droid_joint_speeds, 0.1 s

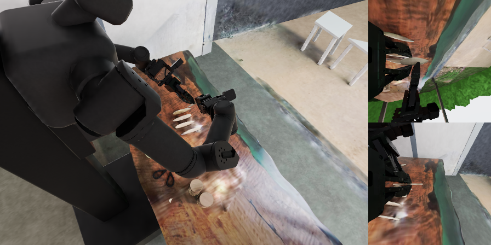R joints -34 -28 53 -79 -110 42 -24, 423 29 108, 18 67 -72, -1 -73 -68, 4. L joints -8 41 -36 -99 96 30 13, 395 45 106, 41 -68 -61, -1 -67 74, 29. Camera -21 -528 960, 30 47 -83, 84 -54 0

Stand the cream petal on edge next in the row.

[0.04, 0.00, -0.03, -0.02, -0.03, -0.04, -0.01, 1.00, 0.00, -0.01, 0.00, 0.01, 0.00, 0.00, -0.01, 0.81]
